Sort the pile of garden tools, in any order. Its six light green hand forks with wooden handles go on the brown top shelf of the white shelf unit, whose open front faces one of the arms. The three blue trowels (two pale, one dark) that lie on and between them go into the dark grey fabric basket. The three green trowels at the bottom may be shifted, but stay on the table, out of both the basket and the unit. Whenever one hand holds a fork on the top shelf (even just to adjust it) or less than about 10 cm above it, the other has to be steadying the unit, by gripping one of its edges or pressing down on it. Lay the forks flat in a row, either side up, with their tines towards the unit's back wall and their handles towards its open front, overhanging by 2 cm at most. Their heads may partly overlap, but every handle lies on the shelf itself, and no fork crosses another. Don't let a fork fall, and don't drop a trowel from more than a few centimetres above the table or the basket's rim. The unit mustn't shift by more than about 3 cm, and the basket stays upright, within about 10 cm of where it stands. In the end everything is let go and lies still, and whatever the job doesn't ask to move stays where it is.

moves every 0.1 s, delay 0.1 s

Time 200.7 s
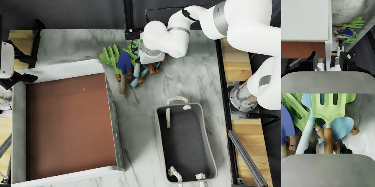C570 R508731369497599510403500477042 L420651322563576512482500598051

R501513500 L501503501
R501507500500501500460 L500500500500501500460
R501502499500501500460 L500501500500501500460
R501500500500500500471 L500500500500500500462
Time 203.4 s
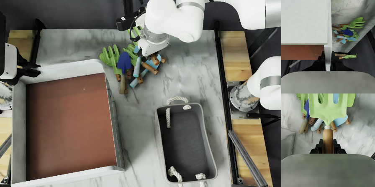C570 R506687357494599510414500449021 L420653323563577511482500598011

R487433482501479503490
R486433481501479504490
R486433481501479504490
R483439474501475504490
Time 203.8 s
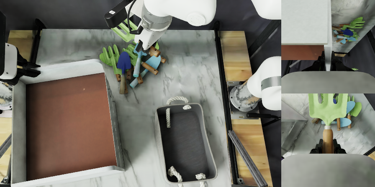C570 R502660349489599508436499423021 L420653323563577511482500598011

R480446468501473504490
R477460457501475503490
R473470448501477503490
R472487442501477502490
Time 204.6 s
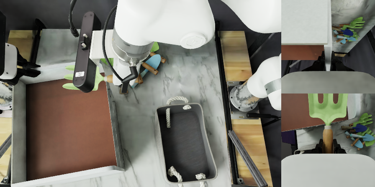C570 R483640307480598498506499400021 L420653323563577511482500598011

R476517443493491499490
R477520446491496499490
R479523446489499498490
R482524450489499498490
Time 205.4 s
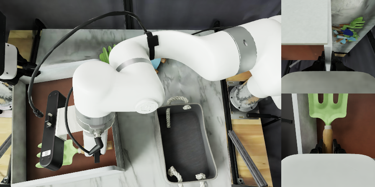C570 R467657266484595472518475405021 L420653323563577511482500598011

R495517493
R497514497
R499513499
R500508500499500500514
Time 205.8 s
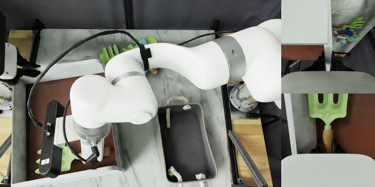C570 R465663263484595472518475405021 L420653323563577511482500598011

R501503500499500500511
R501499501500500500509
hold
hold
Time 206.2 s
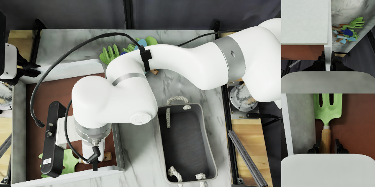C570 R465665263484594471518474405031 L420653323563577511482500598011

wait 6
R500489501
R501478502
R504474510500504500500
R509477519501508500500
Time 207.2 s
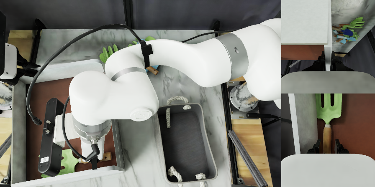C570 R466658265484595472515474405031 L420653323563577511482500598011

R520489536501517498500
R529503550501524496500
R532510555502524496500
R532511553502523496500
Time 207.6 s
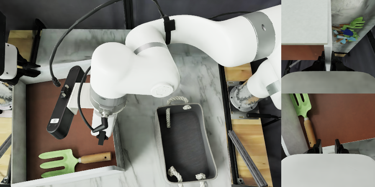C570 R474655281480596478488476404031 L420653323563577511482500598011

R530515554502523495500
R527518555502524495500
R523523555502525495509
R521526555502526495509
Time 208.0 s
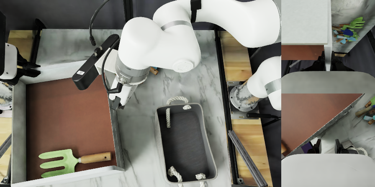C570 R485661305480597489451480415033 L420653323563577511482500598011

R517531554502526495506
R513533552502525496500
R511537548502525495500
R510539545502526495500
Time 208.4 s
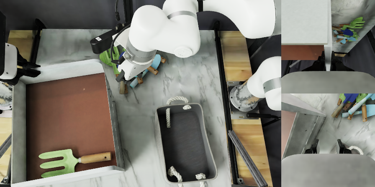C570 R490674328483599500421486441040 L420653323563577511482500598011

R507544540502526495500
R506547536502525495500
R503554530502524495500
R501559526501523495500
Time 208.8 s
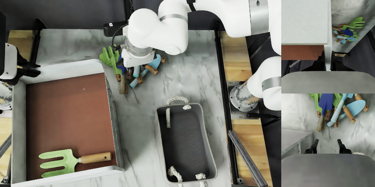C570 R492692345490599508403492477040 L420653323563577511482500598011

R500558519501521494500
R499554513502520495500
R497539507501514497500
R499527504500509498500
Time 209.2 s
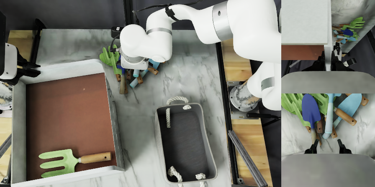C570 R491714353500599512400499509040 L420653323563577511482500598011

R498512502500504499500
R501504500
hold
hold
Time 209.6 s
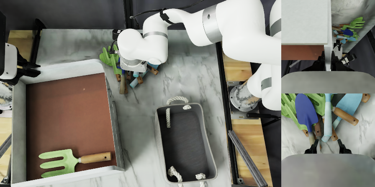C570 R491719354502599512401500514040 L420653323563577511482500598011

hold
R501505508
R502509516
R505516525
R506520531
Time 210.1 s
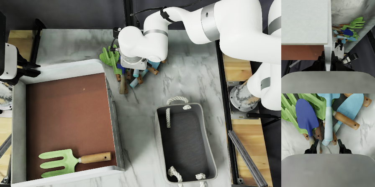C570 R491721359501599512401500514040 L420653323563577511482500598011

R506525521
R504527509
R503523503
R503518501
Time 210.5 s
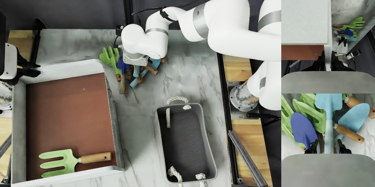C570 R492730366501599512401500514040 L420653323563577511482500598011

R501514500
R501513500
R501508500500501500461
R502503500500501500461
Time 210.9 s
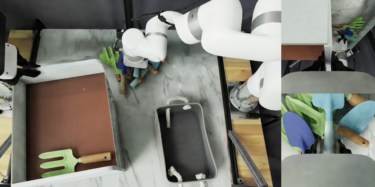C570 R492736366502599512401500514033 L420653323563577511482500598011

R501501500500500500473
R500501500500500500478
R500501500500500500478
R500501500500500500478
R500490500
R500480499
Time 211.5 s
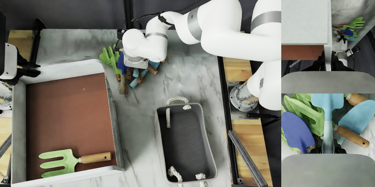C570 R493736366502599512401500515022 L420653323563577511482500598011

R497470498
R497466496
R496460492
R495457489
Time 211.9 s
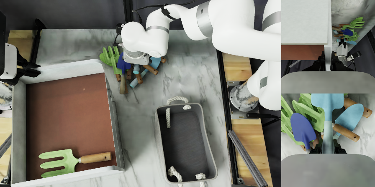C570 R493722364503599512401501515022 L420653323563577511482500598011

R495466491
R496476493
R498488496
R497495499
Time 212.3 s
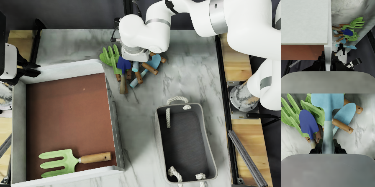C570 R492712362502599512401500515022 L420653323563577511482500598011

hold
hold
R504499490501499500490
R509498480501498500490
R517496464501496500490
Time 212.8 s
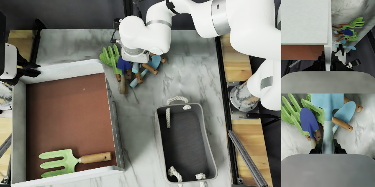C570 R493711359502599513401500514022 L420653323563577511482500598011

R522495452502494500490
R526494444502493500490
R528494442502494500490
R528494441502493500490
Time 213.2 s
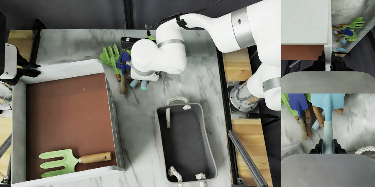C570 R503709338500599516400499507022 L420653323563577511482500598011

R528495441502492500490
R528496442502493500490
R528497442502494500490
R528498441501495500490
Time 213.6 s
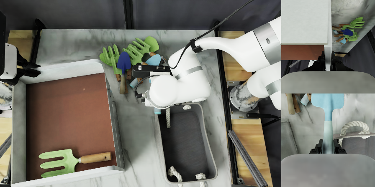C570 R515707312499598519400499498022 L420653323563577511482500598011

R529499441501496500490
R529500443501497500490
R528501443500496500490
R526505445501496500490
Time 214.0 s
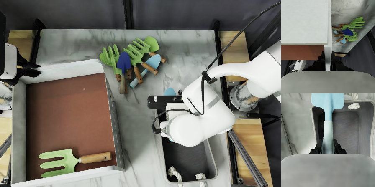C570 R527707287498598520400499494022 L420653323563577511482500598011

R525509447501496500490
R517523463
R510536479
R507545494
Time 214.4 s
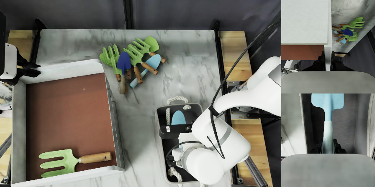C570 R536714269496598520401498490022 L420653323563577511482500598011

R503546501
R503545503
R503544503
R502534503
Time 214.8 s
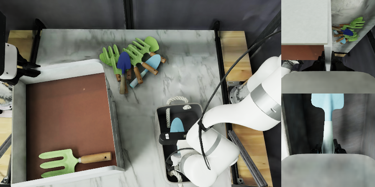C570 R537732267496598520401498490022 L420653323563577511482500598011

R502525503
R501519501
R501517502
R500510501501500499514
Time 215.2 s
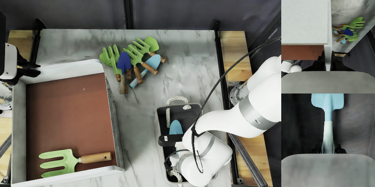C570 R537742268497598520401499490022 L420653323563577511482500598011

R501503501501500499512
R499499499500500500510
hold
hold
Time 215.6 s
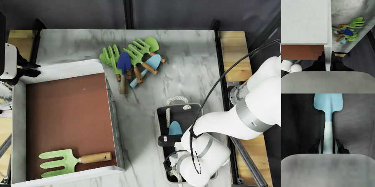C570 R537744268498598521401500490033 L420653323563577511482500598011

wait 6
R500489500
R500477500
R499457497
R499443496
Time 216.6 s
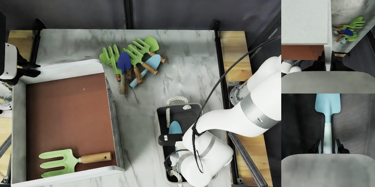C570 R538737269499598522401501490033 L420653323563577511482500598011

R495435497
R494433502
R482453525497502502507
R472475546496503502507
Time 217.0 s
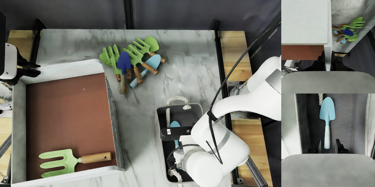C570 R536712271498598521401501489034 L420653323563577511482500598011

R473493559498503500505
R472500560498503500500
R472503562498504500500
R472502561498504500500
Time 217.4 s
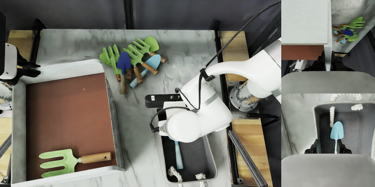C570 R523708295498598517400499492040 L420653323563577511482500598011

R472502561498504500500
R472503561498504500500
R472503561498504500500
R471502560498503500500
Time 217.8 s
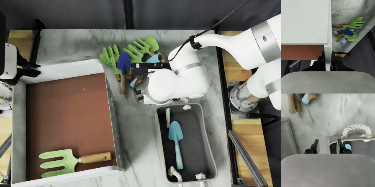C570 R510709321499599514400499496040 L420653323563577511482500598011

R470502560498503500500
R469502560498504500500
R461510553498504500500
R454516545497504500500
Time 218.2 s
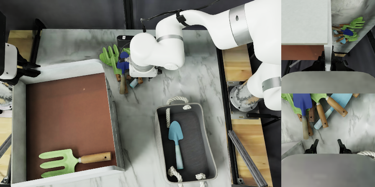C570 R497710346499599511400500499040 L420653323563577511482500598011

R451526524498503500500
R448531506499503500500
R463527496
R476518494499501500500
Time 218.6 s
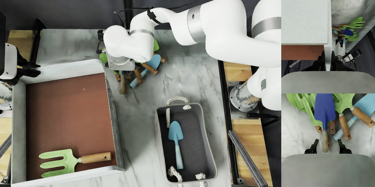C570 R478720354500600508400500504040 L420653323563577511482500598011

R488507496
R496502500
hold
hold
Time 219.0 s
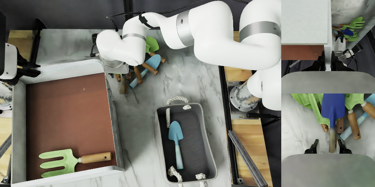C570 R473723352500600507400500504040 L420653323563577511482500598011

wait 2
R505510497
R509519494
R511528494
R509531496
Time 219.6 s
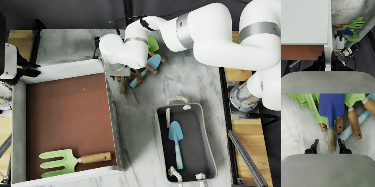C570 R474728351499600507400499505040 L420653323563577511482500598011

R507528497
R503522498
R501516499
R501514500
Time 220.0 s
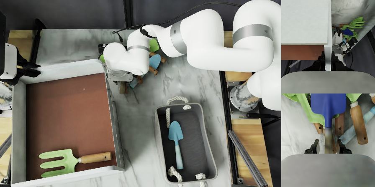C570 R476739350500600507400500505040 L420653323563577511482500598011

R501507500500500500460
R501503500500500500460
R500500500500500500473
R500500500500500500482
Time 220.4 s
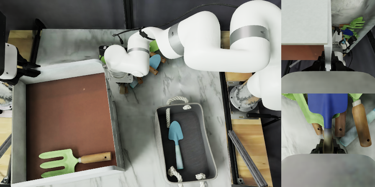C570 R476741350500600507400500504019 L420653323563577511482500598011

R500500500500500500482
R500500500500500500482
R500490503
R500481507
R498471509
R499467508
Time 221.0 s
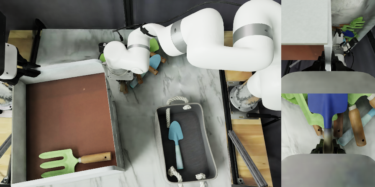C570 R477736352501600507400500504019 L420653323563577511482500598011

R498461507
R498457506
R497465505
R497475503
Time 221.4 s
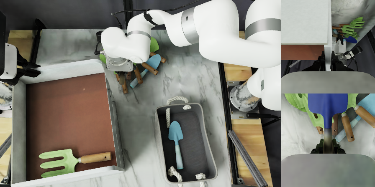C570 R477721355501600507400500504019 L420653323563577511482500598011

R500488501
R499495501
hold
hold
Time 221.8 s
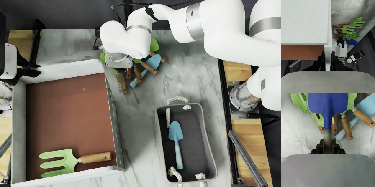C570 R477716355500600507400500504019 L420653323563577511482500598011

hold
R510497496499499500490
R520495491498497500490
R536490481497496500490
R549488473497495500490
R552488465497494500490
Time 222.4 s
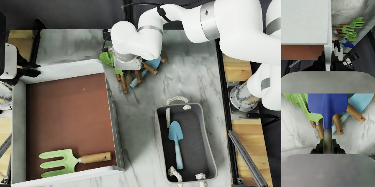C570 R488713349500600504400500500019 L420653323563577511482500598011

R552490459497495499490
R547492454498496500490
R543494450498497500490
R538497446
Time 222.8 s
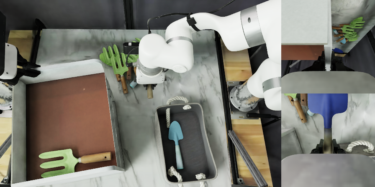C570 R508709331500600500400500494019 L420653323563577511482500598011

R533498444
R532499443
R531499443499497500490
R531499443499497500490
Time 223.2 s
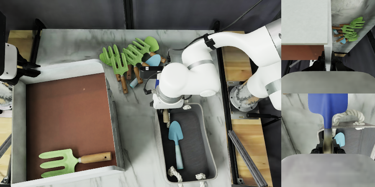C570 R522708307500600498400500493019 L420653323563577511482500598011

R531499443
R530500443
R529501443499497500490
R523513455
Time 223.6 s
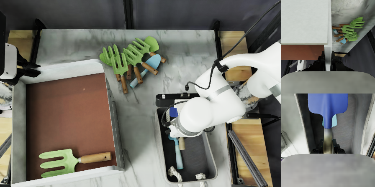C570 R537708279500600497400500492019 L420653323563577511482500598011

R517525467
R512539484
R506545495
R505546501
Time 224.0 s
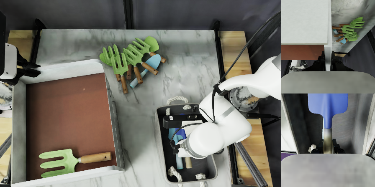C570 R541721270499600496401498490019 L420653323563577511482500598011

R504544502
R503534503
R503525503
R501519501
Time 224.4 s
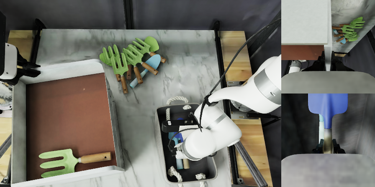C570 R541736270499600497400499490019 L420653323563577511482500598011

R502518501
R502510501501500500514
R502503501501500500512
R500500499500500500510
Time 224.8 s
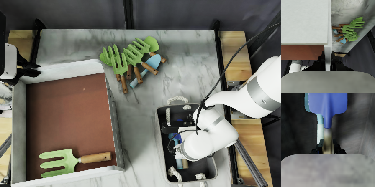C570 R541740270500600498400499490024 L420653323563577511482500598011

hold
hold
hold
hold
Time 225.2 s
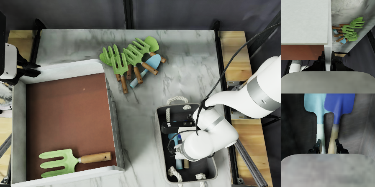C570 R541740270500600497400499490030 L420653323563577511482500598011

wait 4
R500489500
R500478500
R498457499
R498444499
R493436503498500502508
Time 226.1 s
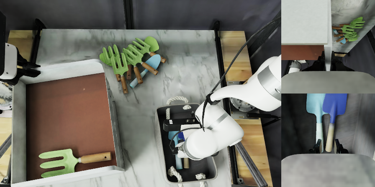C570 R543728271501600499400501490030 L420653323563577511482500598011

R492435510498499502508
R487447528500493502506
R483461545501487503500
R484473553502487503500
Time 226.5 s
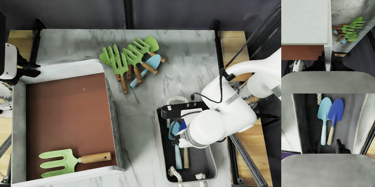C570 R539705281500600499402500480037 L420653323563577511482500598011

R485478556502488502500
R485488559502489501500
R483495562502489502500
R486507562502487502500
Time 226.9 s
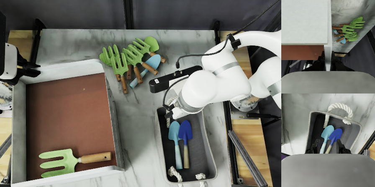C570 R532697306497600503409498459038 L420653323563577511482500598011

R486516561503486502500
R489527559503487501500
R489533556503488500500
R491536556503488499500
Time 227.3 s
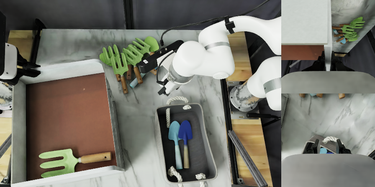C570 R525705331492600506421497439038 L420653323563577511482500598011

R491536555502488500500
R493533549502490500500
R494530543502492499500
R496521529501494500500
